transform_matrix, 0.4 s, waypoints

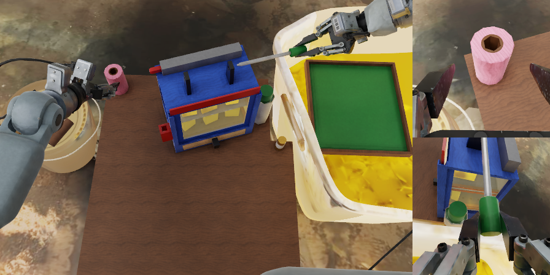R 626 -118 270, -1 78 -63, 89 29 34, 21. L 634 380 106, 72 -21 -67, -29 -96 -1, 77. Camera 94 79 969, 40 1 -92, 4 -100 0
right matrix: -0.448 0.894 -0.010 0.626 0.556 0.287 0.780 -0.118 0.700 0.344 -0.626 0.270; gripper: 0.021
left matrix: 0.635 -0.292 0.715 0.634 -0.201 -0.956 -0.212 0.380 0.746 -0.009 -0.666 0.106; gripper: 0.077

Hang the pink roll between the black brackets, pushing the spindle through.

right matrix: -0.449 0.893 -0.010 0.626 0.555 0.288 0.781 -0.118 0.700 0.345 -0.625 0.270; gripper: 0.000
left matrix: 0.641 -0.292 0.710 0.672 -0.202 -0.956 -0.211 0.367 0.740 -0.008 -0.672 0.058; gripper: 0.070
